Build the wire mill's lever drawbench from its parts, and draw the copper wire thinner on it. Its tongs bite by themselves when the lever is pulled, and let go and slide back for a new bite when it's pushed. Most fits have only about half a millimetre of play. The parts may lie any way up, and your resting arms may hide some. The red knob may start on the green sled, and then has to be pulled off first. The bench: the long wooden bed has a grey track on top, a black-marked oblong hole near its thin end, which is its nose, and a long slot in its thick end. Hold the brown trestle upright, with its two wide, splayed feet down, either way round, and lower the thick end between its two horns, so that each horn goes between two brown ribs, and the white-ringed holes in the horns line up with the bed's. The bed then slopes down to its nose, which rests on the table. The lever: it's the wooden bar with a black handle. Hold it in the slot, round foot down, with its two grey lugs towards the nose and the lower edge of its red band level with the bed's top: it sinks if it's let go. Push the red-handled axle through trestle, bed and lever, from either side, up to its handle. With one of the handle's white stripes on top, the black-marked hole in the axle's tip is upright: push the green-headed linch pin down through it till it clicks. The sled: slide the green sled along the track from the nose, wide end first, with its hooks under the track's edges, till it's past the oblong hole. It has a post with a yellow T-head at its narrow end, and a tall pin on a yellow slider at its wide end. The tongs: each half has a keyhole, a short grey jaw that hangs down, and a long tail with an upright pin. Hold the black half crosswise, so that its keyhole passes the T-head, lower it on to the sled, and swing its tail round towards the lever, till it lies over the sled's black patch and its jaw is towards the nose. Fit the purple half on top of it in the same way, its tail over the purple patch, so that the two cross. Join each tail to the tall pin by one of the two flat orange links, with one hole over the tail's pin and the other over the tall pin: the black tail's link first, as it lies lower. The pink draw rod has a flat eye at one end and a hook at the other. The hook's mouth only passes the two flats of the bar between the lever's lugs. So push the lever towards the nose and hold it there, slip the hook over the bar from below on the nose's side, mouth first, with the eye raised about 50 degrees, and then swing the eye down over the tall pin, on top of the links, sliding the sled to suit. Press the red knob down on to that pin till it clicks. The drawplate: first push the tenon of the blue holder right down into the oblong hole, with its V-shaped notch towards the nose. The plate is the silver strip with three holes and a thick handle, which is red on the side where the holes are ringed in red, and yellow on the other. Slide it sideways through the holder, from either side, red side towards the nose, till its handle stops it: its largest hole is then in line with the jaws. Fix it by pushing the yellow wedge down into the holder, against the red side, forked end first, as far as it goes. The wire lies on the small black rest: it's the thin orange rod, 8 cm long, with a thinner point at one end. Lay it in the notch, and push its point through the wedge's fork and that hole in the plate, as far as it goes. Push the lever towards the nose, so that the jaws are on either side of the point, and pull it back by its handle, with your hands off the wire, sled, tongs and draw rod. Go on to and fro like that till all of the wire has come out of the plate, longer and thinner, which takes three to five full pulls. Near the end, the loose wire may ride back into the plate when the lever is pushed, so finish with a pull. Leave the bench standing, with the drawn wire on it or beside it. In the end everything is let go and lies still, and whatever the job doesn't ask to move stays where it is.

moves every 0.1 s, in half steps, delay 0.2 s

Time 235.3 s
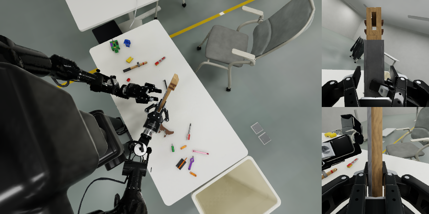C576 R504663301540513591589516458022e473623190 L500653305596484476529548583061e389629327

L513496494502502498500e518496511
L514494496e521494517
L512496498
L512498498
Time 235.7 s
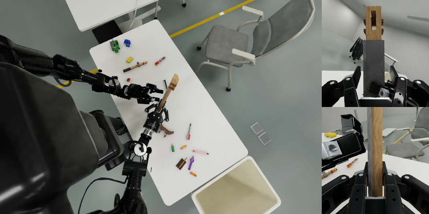C576 R504663301540513591589516458022e473623190 L502653304595484475530547583061e392629328

L514498496
L515496494
L515496494
L512498496e516494512
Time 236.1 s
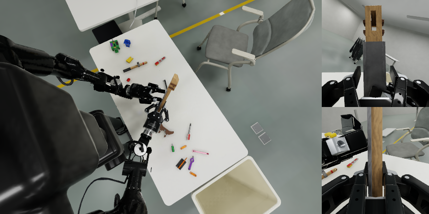C576 R504663301540513591589516458022e473623190 L505652304595483475530546583061e395629329

L510498497e516494514
L506498499
hold
hold
